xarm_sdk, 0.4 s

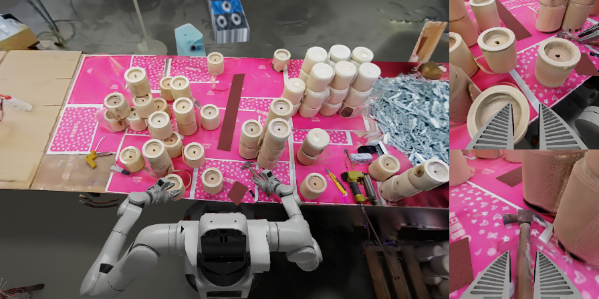R 477 -215 19, 59 36 -73, 52 -86 -1, 43. L 358 253 168, 48 -39 -78, -64 -77 0, 43. Camera -133 3 1525, 47 -1 -88, -2 -100 0
right.set_servo_cartesian([476.6, -215.2, 19.1, -179.5, -43.4, 30.8])
right.set_gripper_position(302)
left.set_servo_cartesian([357.5, 253.3, 168.0, -179.8, -38.3, -39.8])
left.set_gripper_position(307)

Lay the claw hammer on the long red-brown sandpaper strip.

right.set_servo_cartesian([479.6, -214.8, 21.1, -179.5, -44.2, 30.9])
right.set_gripper_position(0)
left.set_servo_cartesian([357.5, 253.2, 168.1, -179.8, -38.3, -39.8])
left.set_gripper_position(315)
